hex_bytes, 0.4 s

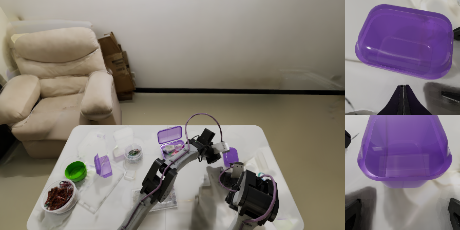R 315 894 421, 9 51 86, 99 1 -11, 89. L 256 855 488, 71 69 11, 15 0 -99, 0. Camera 911, 0 73 68, 100 0 0

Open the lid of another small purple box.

7E18078B48158C97F30007F78528C389B7567AFFFF
